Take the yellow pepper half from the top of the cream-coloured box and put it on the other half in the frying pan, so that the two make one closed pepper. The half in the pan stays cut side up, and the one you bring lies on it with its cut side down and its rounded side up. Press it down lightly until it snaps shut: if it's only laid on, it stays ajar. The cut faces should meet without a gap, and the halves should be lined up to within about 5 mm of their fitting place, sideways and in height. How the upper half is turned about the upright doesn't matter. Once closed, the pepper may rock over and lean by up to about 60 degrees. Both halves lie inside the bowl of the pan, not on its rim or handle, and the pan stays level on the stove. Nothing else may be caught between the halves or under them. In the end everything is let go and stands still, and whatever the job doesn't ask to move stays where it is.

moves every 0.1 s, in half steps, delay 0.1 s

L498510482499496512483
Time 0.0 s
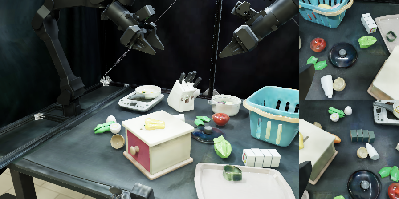C521 R550533428431565531542501591086 L506535449574562473466500406086

L498518464498494524483
L494532437496488540495
L494540423495484548508
L492552407498480556500
L492558399502478562500
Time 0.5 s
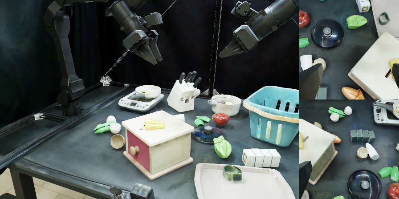C521 R550533428431565531542501591086 L505543436555581478476490403070

L491566394506476563500
L491572396510474561500
L493570413504480543500
L495562429498488524500
L501548454499494512500
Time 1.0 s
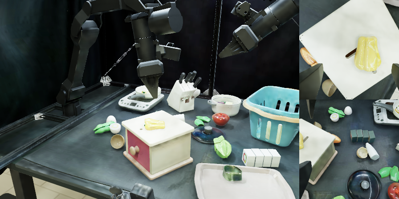C521 R550533428431565531542501591086 L502560412516598489501489401069

L501536470503496510500
L501518486501498506500
L500506496
hold
hold
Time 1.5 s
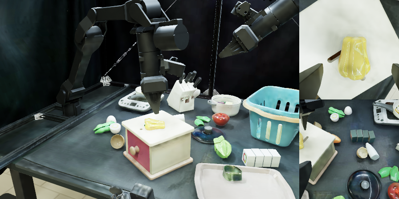C521 R550533428431565531542501591086 L502567407511599491503490401069

hold
hold
L498508496504500500500
L499516494508502499500
L497532494512502503500
L498544498513502507500
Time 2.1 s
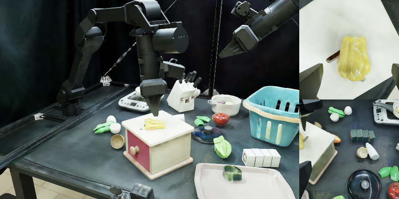C521 R550533428431565531542501591086 L501569406510599493502493400069

L500542498511500509500
L502534500507500507500
L502522500
L502516500
L502508500
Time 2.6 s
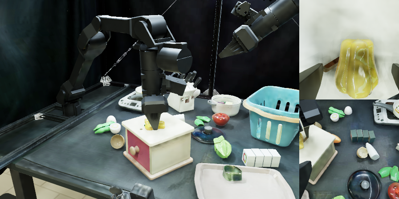C521 R550533428431565531542501591086 L501577406505600500502500400069

hold
hold
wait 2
L500500500500500500494
L498498500500500500494
L500500500500500500489
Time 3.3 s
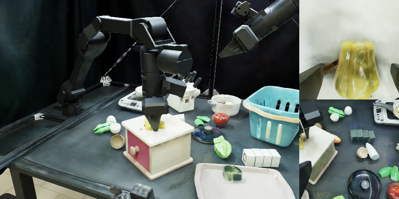C521 R550533428431565531542501591086 L501578406505600500502500400063

L500500500500500500489
L500500500500500500489
L500500500500500500489
L500500500500500500489
L500500500500500500489
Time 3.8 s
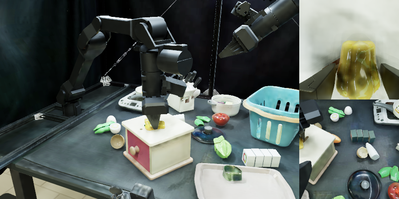C521 R550533428431565531542501591086 L501578406505600500502500400043

L500500500500500500489
L500500500500500500494
L500500500500500500489
L500500498500500500494
L500500500500500500494
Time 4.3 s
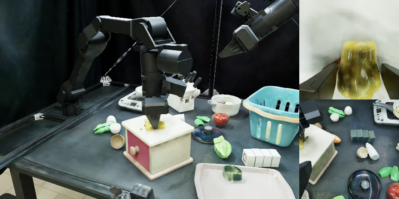C521 R550533428431566531542501591086 L501578406505600500502500400041

L499482506496500498494
L497462510494498495505
L494446536493494493500
L490444559492488495500
L490456592496482502500
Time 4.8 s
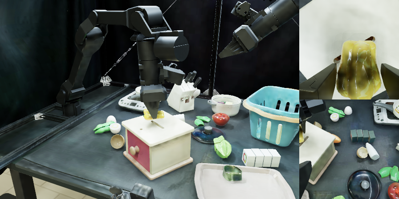C521 R550533428431566531542501591086 L501570411508600497505496400042

L489468609497480506500
L488480619499478508500
L487486621499476508500
L487494621499476508500
L487498621497478508500
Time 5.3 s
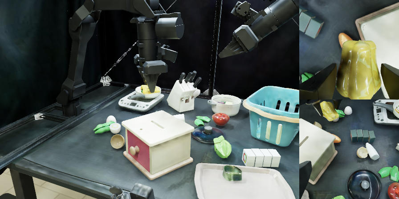C521 R550533428431566531542501591086 L498563439505600496524495403042

L487502621497478506500
L487504623499476506500
L487506621500476504500
L487508621500478504500
L487512621500478504500
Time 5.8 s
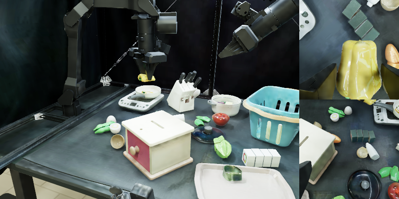C521 R550533428431566531542501591086 L495563470501600495544495410042

L487514621501478506500
L487520621501476508500
L490522620501478508500
L489530601499480512500
L492530582499484512500
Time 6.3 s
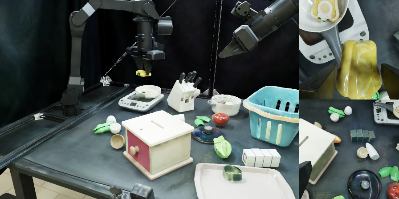C521 R550533428431566531542501591086 L492568500496600494560498420042

L495532548499492510500
L497532528499496508500
L499520510
L500506504
hold
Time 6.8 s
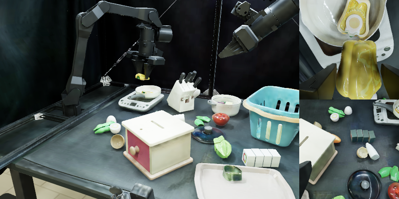C521 R550533428431566531542501591086 L490574509489599493565502424042

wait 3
L509508509
L520518518498498500500
L527530529498494500500
L533540534500494500500
L526546525500496500500
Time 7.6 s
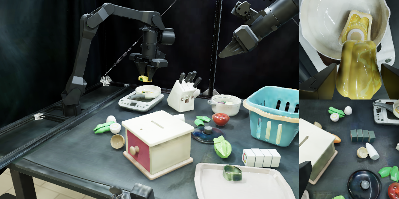C521 R550533428431566531542501591086 L494579513489599492567502426042

L518546520
L507540509498498500500
L502536502
L498526498
L498520498
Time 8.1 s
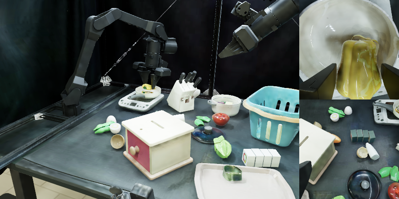C521 R550533428431566531542501591086 L497589516489599491568501427042

L498516498
L498514498
L498512498
L498510498
L496508500
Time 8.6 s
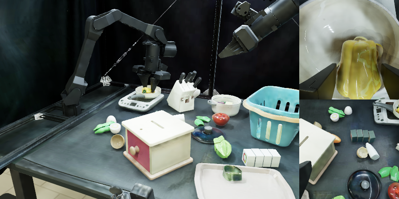C521 R550533428431566531542501591086 L497592516490599492568501427042

L496506500
L498502500
L500498500
L500498498
hold
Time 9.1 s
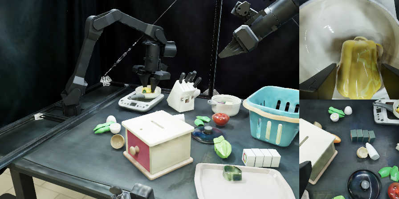C521 R550533428431566531542501591086 L497592516490599492568501427042

hold
hold
L498502500500500500514
L498500500500500500512
L498502500500500502507
L502500500500498500495
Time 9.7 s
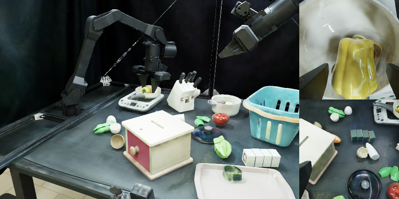C521 R550533428431566531542501591086 L497592516489599491568501427054

hold
hold
hold
hold
L500488502
L504474502
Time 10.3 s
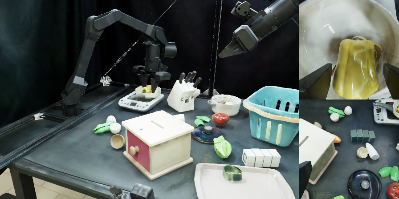C521 R550533428431566531542501591086 L497592516489599491568501427051

L506456503
L506448503
L504442502
L506438505502500498500
L506446505505500492500
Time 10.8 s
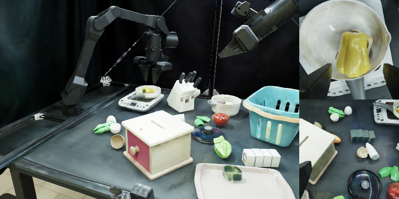C521 R550533428431566531542501591086 L498580517490599491568501427051

L504458504505500488500
L504480502503500492500
L500492500
hold
hold
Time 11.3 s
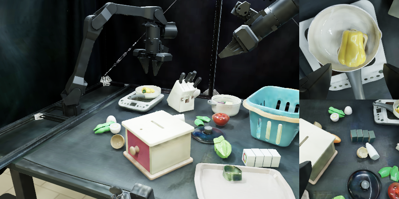C521 R550533428431566531542501591086 L499573518495600494569499427051

hold
hold
hold
hold
hold
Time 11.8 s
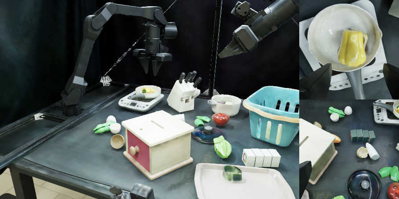C521 R550533428431566531542501591086 L499573518495600494569499427051

hold
hold
hold
hold
hold
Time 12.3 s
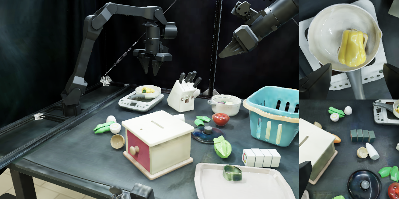C521 R550533428431566531542501591086 L499573517495600494569499427051

done
